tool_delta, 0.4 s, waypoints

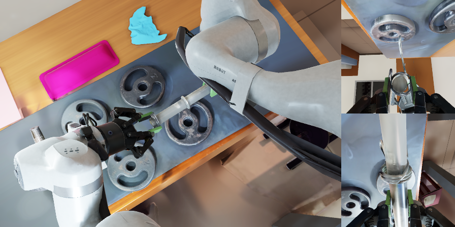R 110 842 297, 2 96 -27, 51 -25 -83, 28. L -49 831 194, 71 57 42, -51 1 86, 38. Camera 1005, 0 97 26, 100 0 0

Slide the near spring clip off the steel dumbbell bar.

R507500500500501500472 L529501472498503499462
